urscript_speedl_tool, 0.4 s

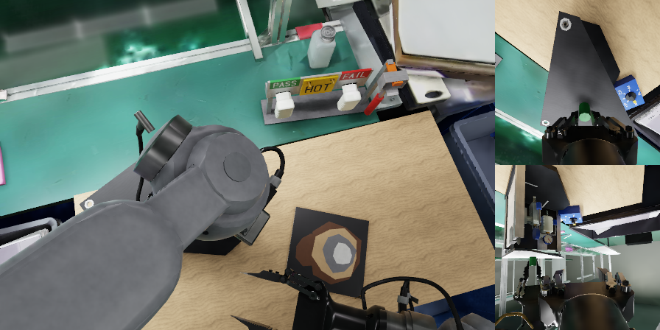R -8 500 -49, -94 26 22, -23 0 -97, 59. L -135 527 131, -35 91 22, -55 -1 -84, 21. Camera 768, 0 96 29, 100 0 0

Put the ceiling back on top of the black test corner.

speedl(in_tool([0.000, 0.000, 0.000, 0.00, 0.00, 0.00]), a=5) # right
rq_move(82) # right
speedl(in_tool([0.008, 0.001, 0.013, -0.02, 0.02, -0.02]), a=5) # left
rq_move(255) # left
